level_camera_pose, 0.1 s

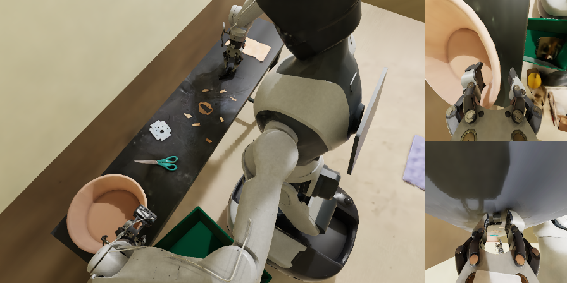R 89 984 933, -16 93 -34, 91 1 -42, 36. L -264 939 140, -5 87 48, 78 34 -52, 51. Camera 996, 0 88 47, 100 0 0
R522746483484593466591501458036 L434735285495587548578534448051

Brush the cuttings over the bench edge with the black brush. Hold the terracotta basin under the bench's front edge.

R522746483484593466591500458036 L434735285495587548579534448050
